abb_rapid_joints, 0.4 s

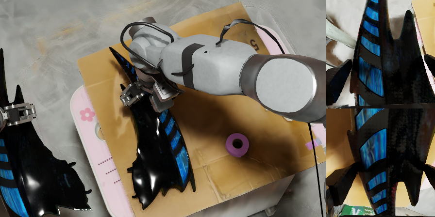R joints 31 82 -110 48 -24 43 -21, 669 -101 104, 20 8 -98, -16 99 5, 86. L joints -60 -57 114 -88 -143 26 -19, 651 203 285, 45 -12 -88, -19 -98 3, 91. Camera 104 86 1271, 40 -17 -90, -39 -92 0
T_ROB_R: MoveAbsJ [31.3,81.8,-110.1,48.0,-24.3,43.5,-20.6], vmax, fine, tool0;
T_ROB_R: g_MoveTo 85.5;
T_ROB_L: MoveAbsJ [-60.4,-56.6,114.4,-87.6,-143.1,25.9,-18.5], vmax, fine, tool0;
T_ROB_L: g_MoveTo 91.1;

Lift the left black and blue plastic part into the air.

T_ROB_R: MoveAbsJ [26.7,83.2,-108.1,42.2,-27.5,44.5,-19.5], vmax, fine, tool0;
T_ROB_R: g_MoveTo 74.9;
T_ROB_L: MoveAbsJ [-61.3,-57.5,116.2,-87.6,-144.0,25.0,-17.1], vmax, fine, tool0;
T_ROB_L: g_MoveTo 80.2;
